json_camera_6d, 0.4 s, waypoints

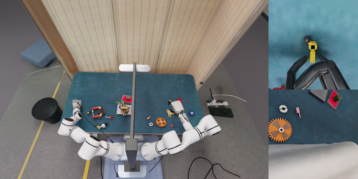R 309 153 1203, -58 19 79, -22 -97 7, 35, tips -26 93 124, -43 121 147, -35 73 84, -48 74 69, -61 80 56. L -560 190 1392, 17 56 81, -20 -78 59, 27, tips 27 91 115, 52 118 137, 44 73 82, 57 75 69, 70 80 55. Camera 1303, 1 -54 -84
{"right": {"position": [0.309, 0.153, 1.203], "rotation": [-0.785, 0.140, -0.603, -0.224, -0.972, 0.066], "gripper": 0.035, "thumb": [-0.026, 0.093, 0.124], "index": [-0.043, 0.121, 0.147], "middle": [-0.035, 0.073, 0.084], "ring": [-0.048, 0.074, 0.069], "little": [-0.061, 0.080, 0.056]}, "left": {"position": [-0.560, 0.190, 1.392], "rotation": [-0.965, 0.260, 0.022, -0.198, -0.783, 0.590], "gripper": 0.027, "thumb": [0.027, 0.091, 0.115], "index": [0.052, 0.118, 0.137], "middle": [0.044, 0.073, 0.082], "ring": [0.057, 0.075, 0.069], "little": [0.070, 0.080, 0.055]}}

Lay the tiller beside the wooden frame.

{"right": {"position": [0.309, 0.154, 1.203], "rotation": [-0.787, 0.137, -0.602, -0.222, -0.973, 0.069], "gripper": 0.040, "thumb": [-0.025, 0.095, 0.123], "index": [-0.043, 0.120, 0.147], "middle": [-0.035, 0.073, 0.084], "ring": [-0.048, 0.074, 0.069], "little": [-0.061, 0.080, 0.056]}, "left": {"position": [-0.561, 0.192, 1.394], "rotation": [-0.965, 0.261, 0.021, -0.199, -0.782, 0.590], "gripper": 0.012, "thumb": [0.025, 0.094, 0.110], "index": [0.052, 0.111, 0.135], "middle": [0.044, 0.073, 0.082], "ring": [0.057, 0.075, 0.069], "little": [0.070, 0.080, 0.055]}}
